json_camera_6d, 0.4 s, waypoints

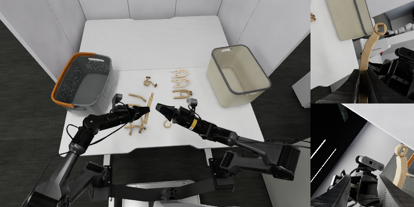R 17 14 671, -90 -43 -8, -4 -10 99, 34. L -39 27 715, 86 -22 46, 42 -23 -88, 10. Camera 993, 0 -48 -88
{"right": {"position": [0.017, 0.014, 0.671], "rotation": [0.437, -0.897, -0.071, -0.037, -0.097, 0.995], "gripper": 0.034}, "left": {"position": [-0.039, 0.027, 0.715], "rotation": [-0.302, -0.948, 0.103, 0.417, -0.228, -0.880], "gripper": 0.010}}

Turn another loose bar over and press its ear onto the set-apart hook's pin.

{"right": {"position": [0.017, 0.015, 0.672], "rotation": [0.436, -0.897, -0.072, -0.037, -0.097, 0.995], "gripper": 0.033}, "left": {"position": [-0.035, 0.032, 0.681], "rotation": [-0.319, -0.943, 0.092, 0.298, -0.192, -0.935], "gripper": 0.000}}
